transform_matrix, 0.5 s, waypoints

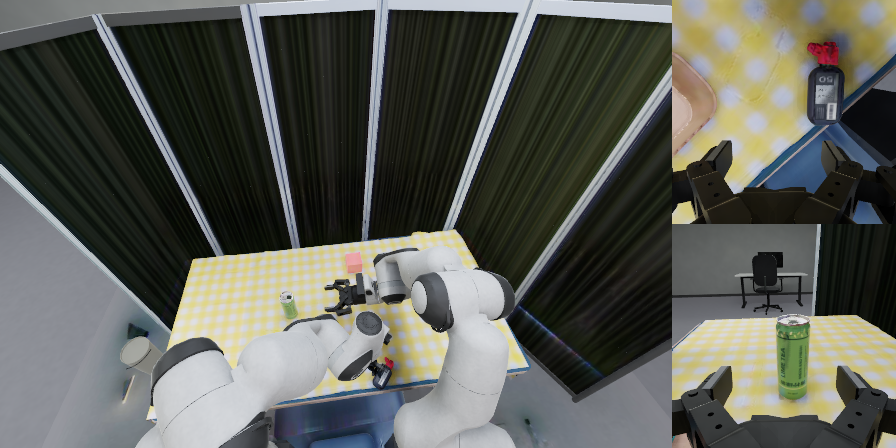R 485 24 147, 3 99 -16, 100 -3 -1, 85. L 242 -93 120, 1 0 -100, -66 -75 -1, 76. Camera -71 -7 1138, 70 -2 -72, -7 -100 -3
right matrix: 0.011 1.000 0.029 0.485 0.156 -0.031 0.987 0.024 0.988 -0.007 -0.156 0.147; gripper: 0.085
left matrix: 0.750 -0.661 0.008 0.242 -0.661 -0.750 0.000 -0.093 0.006 -0.005 -1.000 0.120; gripper: 0.076

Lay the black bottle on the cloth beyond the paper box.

right matrix: 0.012 1.000 0.024 0.447 0.173 -0.025 0.985 -0.080 0.985 -0.007 -0.173 0.169
left matrix: 0.771 -0.637 -0.004 0.221 -0.637 -0.771 0.001 -0.164 -0.003 0.002 -1.000 0.097
